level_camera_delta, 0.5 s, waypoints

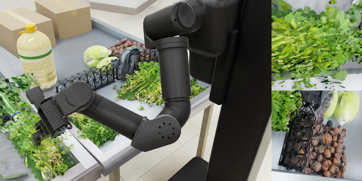R 265 599 1413, -68 61 42, 53 1 85, 108. L -329 700 726, -39 81 45, 74 -2 67, 46. Camera 846, 0 56 83, 100 0 0

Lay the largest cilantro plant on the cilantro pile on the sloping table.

L520419474499500501502
